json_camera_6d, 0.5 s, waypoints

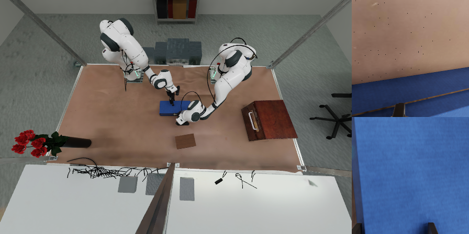R -25 -149 1108, 20 68 70, -12 73 -68, 71. L 4 -27 1042, -40 -5 92, -92 0 -40, 0. Camera 1063, -1 -31 -95
{"right": {"position": [-0.025, -0.149, 1.108], "rotation": [0.973, -0.048, -0.228, -0.122, 0.728, -0.675], "gripper": 0.071}, "left": {"position": [0.004, -0.027, 1.042], "rotation": [-0.021, 0.999, 0.045, -0.918, -0.001, -0.396], "gripper": 0.000}}

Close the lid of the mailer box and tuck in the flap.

{"right": {"position": [-0.028, -0.146, 1.119], "rotation": [0.976, -0.046, -0.214, -0.107, 0.752, -0.650], "gripper": 0.070}, "left": {"position": [0.009, -0.014, 1.035], "rotation": [-0.022, 0.997, -0.068, -0.927, -0.046, -0.371], "gripper": 0.000}}
